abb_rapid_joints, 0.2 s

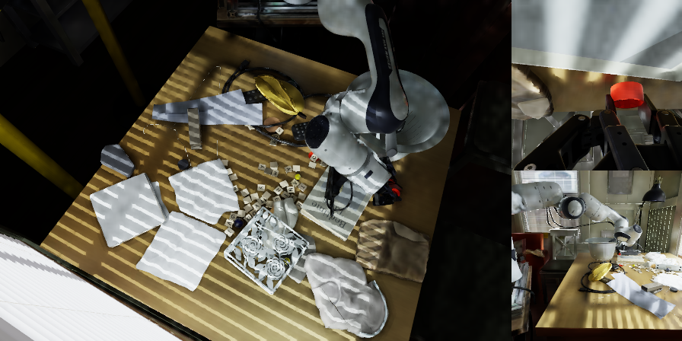R joints 3 76 2 -47 55 123 -101, 807 213 29, 14 72 -68, -96 25 8, 29. Camera 1143 -170 834, -45 1 -89, 1 100 0
MoveAbsJ [3.2,76.1,2.0,-46.7,54.7,122.6,-100.8], vmax, fine, tool0;
g_MoveTo 29.5;

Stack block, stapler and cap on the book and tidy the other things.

MoveAbsJ [3.5,79.3,1.4,-41.5,54.0,121.8,-97.6], vmax, fine, tool0;
g_MoveTo 0.2;
